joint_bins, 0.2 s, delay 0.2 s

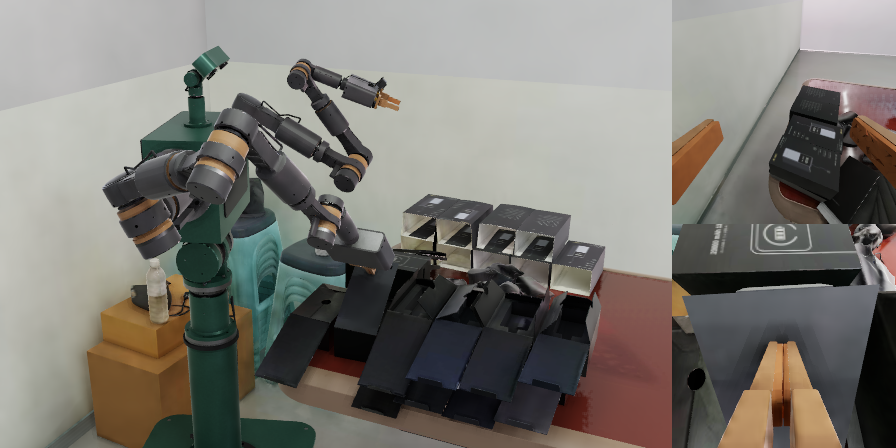R joints 26 51 120 109 -7 9 -83, 431 -202 174, 25 62 -74, 93 -37 1, 0. L joints -151 -95 120 -149 14 143 -17, 457 403 422, 94 -1 -35, -1 -100 -1, 72. Camera 525 -1775 855, -10 93 -34, 99 11 0

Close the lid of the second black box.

118 136 128 125 130 117 131 0 128 128 128 128 128 128 128 252
